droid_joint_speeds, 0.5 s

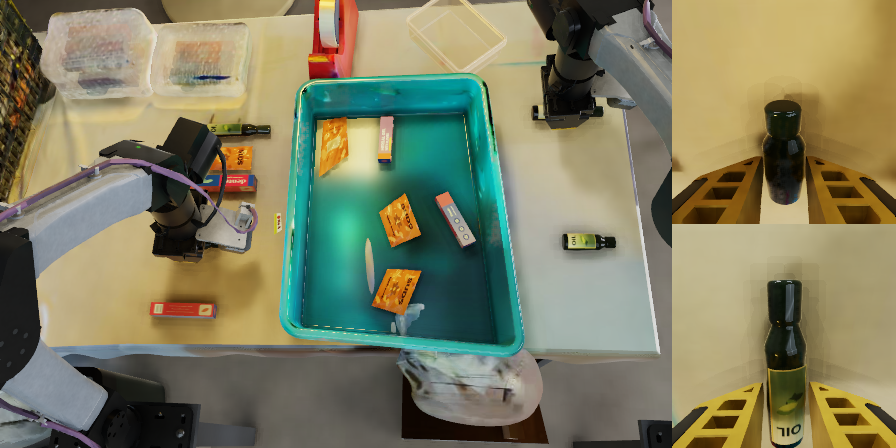R joints 21 153 144 -78 7 110, 489 -231 25, 8 -9 -99, -100 -1 -8, 24. L joints -19 103 60 -50 -8 72, 277 330 19, -1 16 -99, -100 2 1, 23. Camera -1 0 846, 34 12 -93, 4 -99 -12

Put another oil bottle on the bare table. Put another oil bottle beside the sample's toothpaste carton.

[0.00, -0.03, 0.12, -0.11, 0.01, 0.02, 0.58, 0.00, -0.07, 0.08, -0.14, 0.00, -0.02, 0.59]
